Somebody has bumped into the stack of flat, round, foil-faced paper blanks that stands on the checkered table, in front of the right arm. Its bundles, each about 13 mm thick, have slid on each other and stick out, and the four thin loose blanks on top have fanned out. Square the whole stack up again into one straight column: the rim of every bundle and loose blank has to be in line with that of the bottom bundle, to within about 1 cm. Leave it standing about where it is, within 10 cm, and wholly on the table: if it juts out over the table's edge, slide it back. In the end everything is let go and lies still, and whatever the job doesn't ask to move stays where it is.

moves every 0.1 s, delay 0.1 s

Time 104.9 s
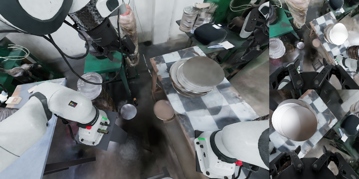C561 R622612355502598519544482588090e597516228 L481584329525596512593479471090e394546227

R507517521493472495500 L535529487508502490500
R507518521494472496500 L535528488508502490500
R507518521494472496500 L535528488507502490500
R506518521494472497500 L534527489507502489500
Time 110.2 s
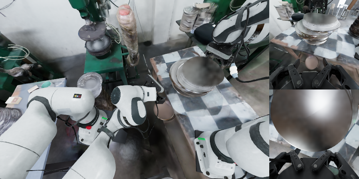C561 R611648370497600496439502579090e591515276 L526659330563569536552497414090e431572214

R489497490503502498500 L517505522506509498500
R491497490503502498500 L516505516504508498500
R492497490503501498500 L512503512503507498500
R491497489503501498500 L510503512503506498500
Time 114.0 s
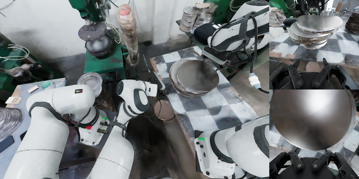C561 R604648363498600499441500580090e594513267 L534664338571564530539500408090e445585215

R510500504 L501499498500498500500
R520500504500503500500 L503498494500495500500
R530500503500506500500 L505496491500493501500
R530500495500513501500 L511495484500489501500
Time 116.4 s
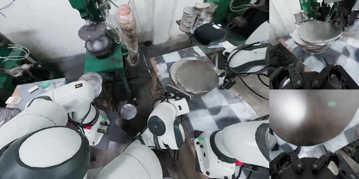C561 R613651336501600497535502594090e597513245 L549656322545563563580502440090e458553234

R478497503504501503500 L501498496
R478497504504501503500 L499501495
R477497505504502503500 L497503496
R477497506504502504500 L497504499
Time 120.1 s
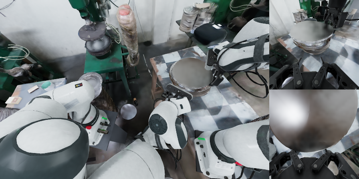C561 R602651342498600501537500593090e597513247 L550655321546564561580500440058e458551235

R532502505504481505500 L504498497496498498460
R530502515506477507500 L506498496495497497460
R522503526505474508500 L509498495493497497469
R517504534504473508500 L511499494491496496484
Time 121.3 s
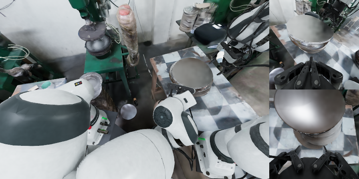C561 R612652366469595499469491595090e592517280 L557654317549571550585474454001e461544244

R491509540494471509500 L527495491486492487500
R489509538493471509500 L526495492487492487500
R486509537492471510500e512536556 L526494495489492487500
R484508536492472510500e529536550 L525494496491492488500
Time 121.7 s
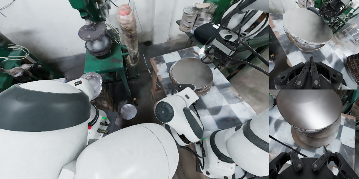C561 R608654377465592484445493583090e588525297 L562654315554572544584458466001e461542246

R483507533491472510500 L524494497492493488500
R485504529490471509500 L524495498494494489500
R484502526490471508500 L523495499495494489500
R482504526489471507500 L522496500497494490500
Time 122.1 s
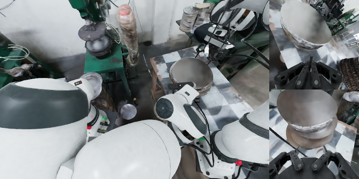C561 R599655386463587468426494567090e594534309 L567653314558571539581447476001e462542246

R478505524489471506500 L521497500498495491500
R477506523489471505500 L520498501499495491500
R477506521489472504500 L519499501500496492500e502528475
R480505518489475503500 L517499502502496493500e502529474
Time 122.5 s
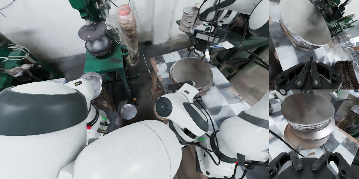C561 R588657392471581450411496546090e598547320 L570652313562569537578440484001e461544245

R488504515491480503500 L515499502503497495500
R493503511493483502500 L513500502504499496500
R497501508494485501500 L513499502504499496500
R499499505495487501500 L513497503503499497500
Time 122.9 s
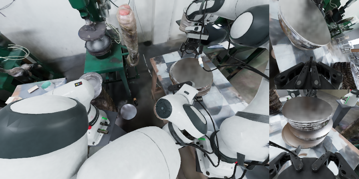C561 R581659395480577439404498529090e597560327 L571653313563568538576437486001e461546242

R500497504495489501500e507534512 L512497503503499497500
R502497503496490501500e507531510 L511497503503499497500e501519485
R505497503497493501500 L511497503503499497500e501519485
R507497500497496501500 L510498503504500498500
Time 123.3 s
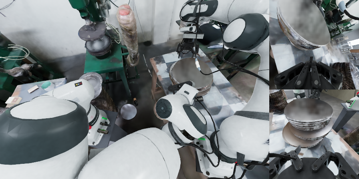C561 R577659395486574435402498519090e596566330 L572652313563567538576436488001e461548241

R508497497497497500500 L509499502504500498500
R507496494497496500500e514510501 L508500502504500499500
R508495495498496500500e516509500 L507500502504500499500
R508494496 L504501503
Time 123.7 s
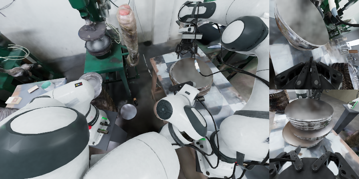C561 R576660395489573433401499514090e597569331 L574652313565565540575435486001e461550238

R510494498 L502501503
R513495498 L500500503
R512495498
R511495498 L499498500
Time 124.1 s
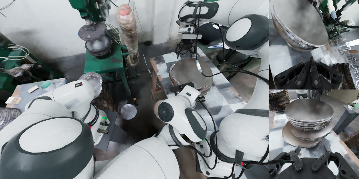C561 R576659394489573433401498514090e599570331 L574653314565564542574435484001e462554236

R508496499 L499498499
R506497500 L498499498
R503499500 L498500498
L498500498
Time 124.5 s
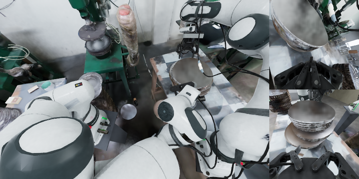C561 R579658394489573432401498515090e600570331 L575652314565564542574435484001e462554236

L498500498
L498500498
L498500498
L498500498
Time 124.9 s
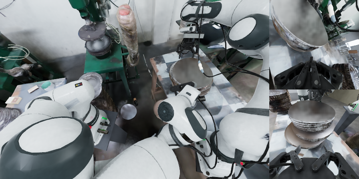C561 R579658394488572432401498515090e601571331 L575652314565564542574435485001e462553236

L498501499
L497502500
L497503501
L497503501
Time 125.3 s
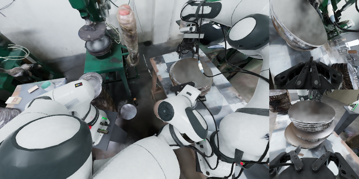C561 R578658394488572432401498515090e600571331 L575651313565564541574434485001e461553237

L497503501
L499501501
L500500501
hold
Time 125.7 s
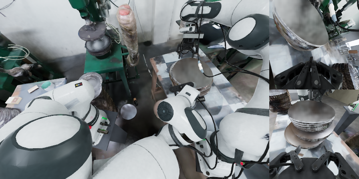C561 R578658394489572432401498515090e600571331 L574652314565565541574435485001e461552237

hold
hold
hold
hold
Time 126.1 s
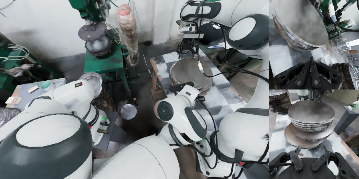C561 R578658394489572432401498515090e600570331 L574652314565565541575435485001e462552237

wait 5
R498499493 L500500507
R496499486 L500500514
R495499481 L501500518
R494499477e522475487 L501500519
R495499480e525480488 L501499514
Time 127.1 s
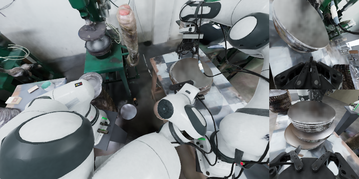C561 R578658392490572432401500514090e601569330 L574652317564565541575435485001e463552238

R496499480 L500499511
R497500483 L500498509
R498501486 L500498506
R498500487e520491491 L499498508
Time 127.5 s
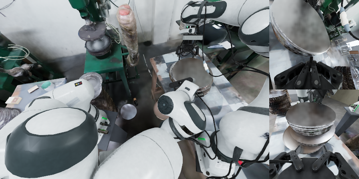C561 R577658388489572431401499515090e606566328 L574652320564565541575435486001e464552240

R497500488e521493491 L498498509
R496499490 L498498508
R496501492 L497498508
R496503492 L496497511
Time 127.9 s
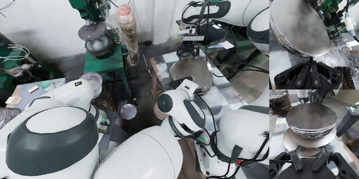C561 R577657386490572431401500514090e608564327 L574652321564565541575435485001e464552240

R496503493 L496497510
R496503493e515500495 L496497510
R497502494e514500495 L496496510
R496501494 L496496510
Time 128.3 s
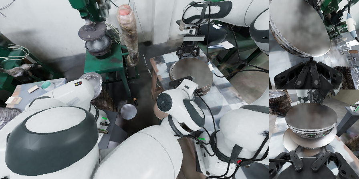C561 R577658386491573432401501514090e610564327 L574653321564565540575435485001e464552240

R496502493 L496496510
R496502493 L496496510
R496501494 L497496508
R497501494 L498497504
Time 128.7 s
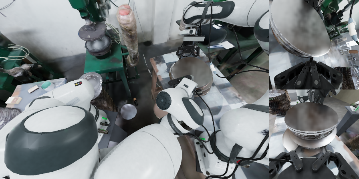C561 R577658386489573433401499515090e612564326 L573652324564565540575435485001e464552240

R498501495 L500497500
R498500495 L502498498
R499500497 L502499497
R500499497 L502499497
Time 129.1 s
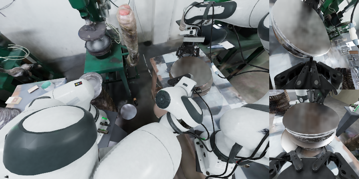C561 R577658385488573433401498515090e613564326 L573652325564565541575435485001e464552240

R500499497 L501499498
R500499497 L501500498
R500499497 L501501498
R500499497 L500502498
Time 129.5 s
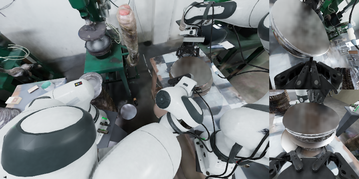C561 R576658385488573433401498515090e613564326 L573651324565564541574435485001e464551240

R500499498 L500503498
R500499498 L500503498
R500499498 L500503498
R500499498 L500503498
L500503499
R501499502 L501504502
R501499505 L503504505
R501499505 L503503508
R501499505 L503503511
R501499505e503513504 L503503514
R501499505e505514504 L503503517
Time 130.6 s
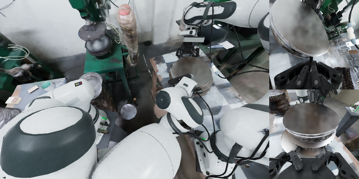C561 R576658385489573432401498514090e613564326 L573651324565565540574435485001e464551240

R501499505 L503503519
R501500505 L503503522
R502500505 L502503523
R502500505 L502503524
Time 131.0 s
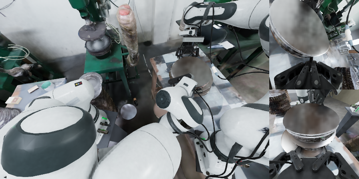C561 R576658385489572432401498514090e614566326 L574651324565565540574435484001e464551240

R502500505e505509502 L501503523
R502500506e504507501 L501503522
R501500505 L501503521
R500500505 L500503520
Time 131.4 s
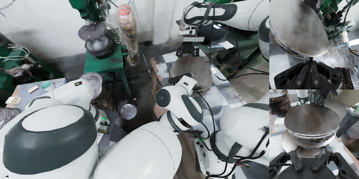C561 R577658385489572431401498514090e615568327 L574651325565565540574435484001e464551240

R499501504 L500503520
R498501503 L500503520
R497501503 L500503520
R498502502 L500503518
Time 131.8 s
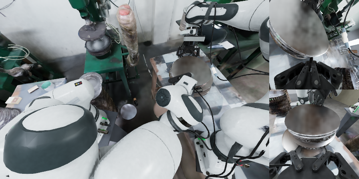C561 R577657386488572432401498515090e616569326 L574651326565565539574435485001e465551241

R498502501 L499504516
R499503499 L498504514
R499503498 L498504512
R500502497 L497504511
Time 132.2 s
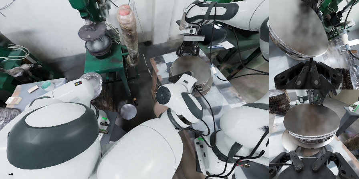C561 R576658387488573433401498515090e616569327 L575651327566564539574434485001e465551241

R500502497 L497504511
R500501497 L497504511
R500501497 L497504511
R501500498 L497504511
R501498498 L497504510
R501498498 L497504510
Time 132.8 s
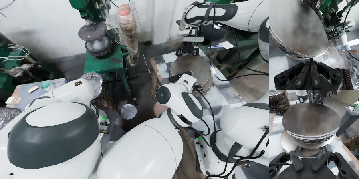C561 R576658386489573432401498515090e615569327 L575651327566564539574434485001e466551242

R501498498 L497504510
R501498498 L497504510
R501498498 L497504510
R501498498 L496504512
R501498498 L496503514
R501498498 L496503516
R501498498 L496503518
R501498498 L498504520
R501498498 L499504522
R501498498 L499505519
R501498499 L500505512
R501498499 L500505504
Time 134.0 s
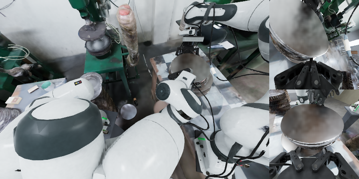C561 R576658386489573432401499515090e615569327 L575651333565564540574434485001e467551243

R501498499 L500504500
R501498499 L500504500
R501498499 L500504500
R500498499 L500504500
R500498499 L500504500
R500498499 L500504500
R500498499 L500504500
L500504500
L500504500
L500504500
R501499509 L500504492500500501540
R503499519 L500504484500500501540
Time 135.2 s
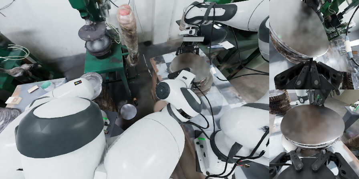C561 R577658386489573432401499515090e615569327 L575651333565564540574434485003e467551244

R502498523 L500504477500500501540
R500499528 L497507471500499501540
R494500529501500502500 L484512472502504508540
R491503529502500502500 L473516474504509514540
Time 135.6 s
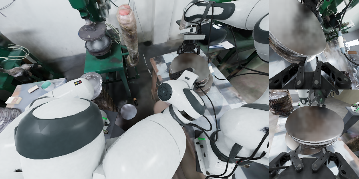C561 R579656389492572431401501513090e612570328 L576649331565564541574435483051e467551243

R488504525502499502500e480532514 L465516478506513518539
R488506524503498502500e483530512 L464509482506515519527
R489509522504498502500 L463504485506516519515
R491511521504498502500 L466499484506517518500e480461519
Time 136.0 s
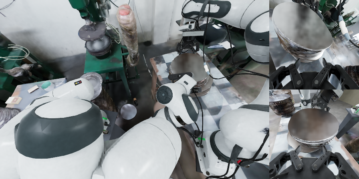C561 R576651391494572431400500508090e608572330 L566656331555571543583455467090e466550244

R493512519504498501500 L468496485507518516500e479467512
R494512519504498501500 L468497486509518515500
R494512518504498501500 L468498488511518514500
R494511518505499501500 L470498489513518513500
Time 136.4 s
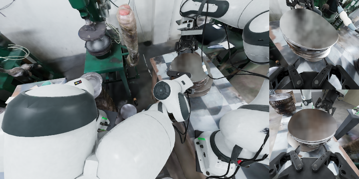C561 R574650392496573432400499505090e606572330 L557658335549576544583475450090e464546245

R496512517504500501500e497523506 L479497486509514509500
R497512517504500500500e498523506 L483497488510513507500
R497513516504500501500 L487499491510512506500
R496515516503502501500 L489500494510512505500
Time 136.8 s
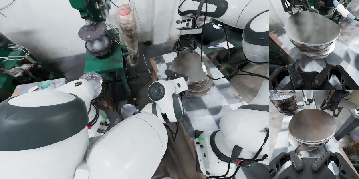C561 R573649392500574433400500500090e606572331 L550658336546576546578490439090e462547242

R498517515503504501500 L493500493507509503500
R499516515503504501500 L497500494506508501500
R499516515503504501500 L501499493505507500500e489524473
R499516515503504501500e501526506 L502499493505507500500
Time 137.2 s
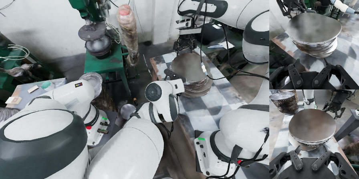C561 R573649392500574433400500500090e606573331 L547659339545575549574498433090e461552237

R498516515503504501500e501526506 L503499493505507500500
R497516514502504502500 L504499492504506499500
R497516511501505502500 L507498491502505498500
R499515508500504501500 L507497489501504498500
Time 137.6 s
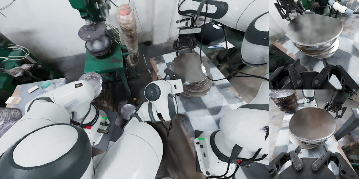C561 R573650395500576435400499500090e606576331 L547659342545573551572504431090e461557234

R499511505499503501500 L508496486500503497500
R498505502 L508496483499503497500
R498500501 L509496481499503497500
R498497501 L509496481498503497500
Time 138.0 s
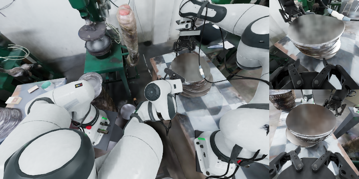C561 R573654396496575434400497504090e606580332 L547659343545573552572505431090e461558233

R499495501 L509496481498503497500
R500496500 L508497483499503497500
R502497500 L505498488
R503498499 L502499494
